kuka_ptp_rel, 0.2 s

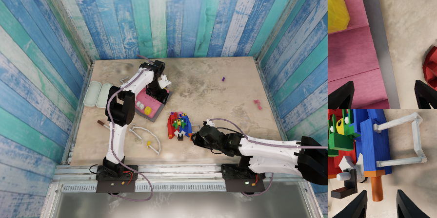R joints 61 60 21 -13 11 68, 157 -85 50, 45 44 -77, -6 -85 -52, 32. L joints -25 125 106 -68 12 17, 381 95 69, -4 -20 -98, -65 -74 18, 68. Camera -176 59 924, 50 1 -86, -1 -100 -2

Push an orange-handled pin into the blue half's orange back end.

R: PTP_REL {A1 -0.17, A2 -2.47, A3 1.63, A4 -3.27, A5 -0.48, A6 -0.33}
R: GRIP(33.1)
L: PTP_REL {A1 4.87, A2 0.24, A3 2.21, A4 0.12, A5 2.45, A6 6.26}
L: GRIP(68.4)
